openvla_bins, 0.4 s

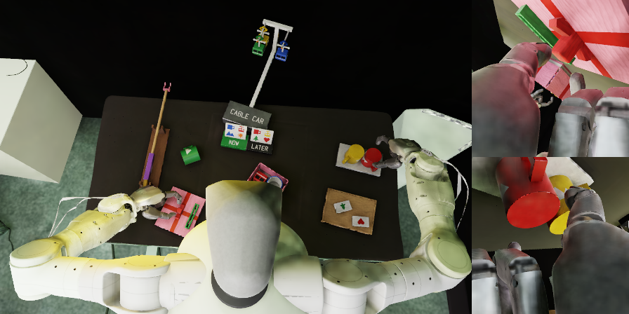R 526 -7 1291, -33 21 92, -30 90 -32, 73, tips -41 -54 204, -39 -138 204, -16 -76 100, 4 -80 92, 22 -87 79. L -219 186 1273, 67 49 56, 34 -87 35, 33, tips -35 84 195, -34 126 195, -12 79 98, 5 80 91, 25 86 80. Camera 1310, -1 -34 -94

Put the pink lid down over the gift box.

128 128 128 128 128 128 203 128 128 128 128 128 128 128 128 128 128 128 128 128 128 128 131 131 131 128 128 129 92 128 128 128 128 128 128 128 128 128 128 128 128 128 128 128
